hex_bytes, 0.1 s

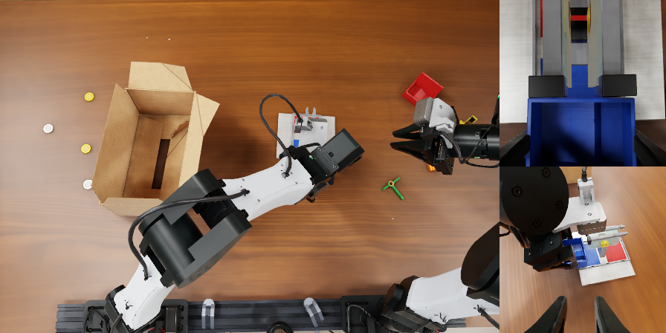R 271 708 273, -79 57 24, 29 0 96, 20. L 128 877 289, 9 89 45, 99 -6 -9, 60. Camera 908, 0 95 30, 100 0 0

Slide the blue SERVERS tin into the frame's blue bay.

800800800800800800C9887F8068237F58137E27B3
